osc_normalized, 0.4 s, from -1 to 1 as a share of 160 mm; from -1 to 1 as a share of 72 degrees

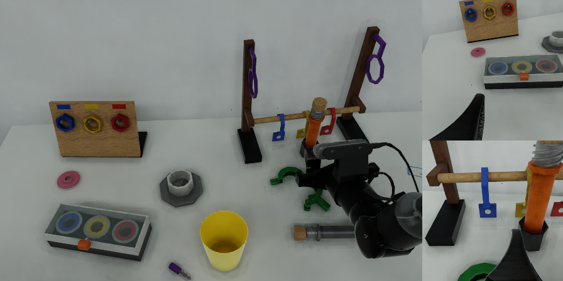R 474 -168 62, 96 11 -25, 11 -99 0, 50. L 173 284 147, 93 -7 -37, -13 -98 -13, 100. Camera 10 33 579, 70 2 -71, -1 -100 -4

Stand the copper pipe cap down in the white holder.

[0.217, 0.016, -0.022, -0.002, -0.005, -0.038, -0.01, 0.000, 0.000, 0.000, 0.000, 0.000, 0.000, -1.00]
